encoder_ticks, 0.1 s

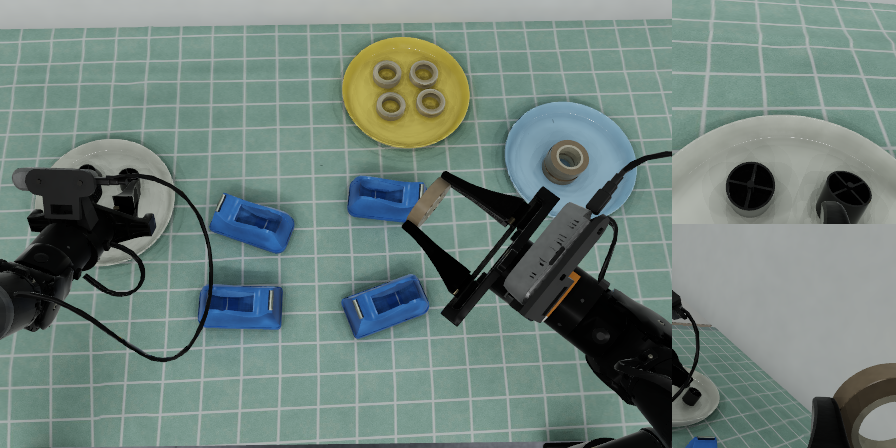R joints 16 54 -19 -50 -43 18, 230 -114 283, 66 75 3, 70 -63 34, 50. L joints -3 90 -22 16 -32 -19, 346 246 73, 81 -13 -57, -9 -99 10, 43. Camera -1 0 858, 35 -3 -93, -3 -100 3
2236,2662,1833,1481,1563,2249,50,2017,3069,1793,2227,1686,1836,43

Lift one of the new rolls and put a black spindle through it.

2279,2673,1837,1432,1516,2280,44,1921,2998,1860,1954,1667,1931,44
